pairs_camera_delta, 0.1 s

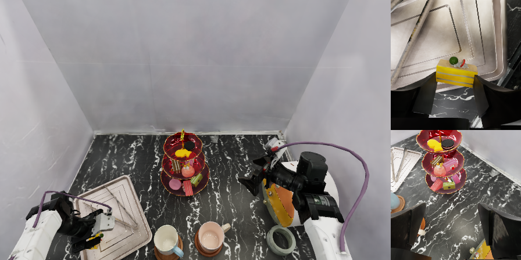R 183 133 658, -71 -29 63, 68 -52 52, 93. L -380 403 722, 37 59 72, 25 68 -69, 57. Camera 857, 0 -70 -71

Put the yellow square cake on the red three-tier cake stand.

R: position x=+0 y=+0 z=+0 rotation rx=+0.0 ry=+0.0 rz=+0.0 grip=+1 | L: position x=-4 y=-9 z=-9 rotation rx=+0.5 ry=-0.5 rz=+0.6 grip=-41
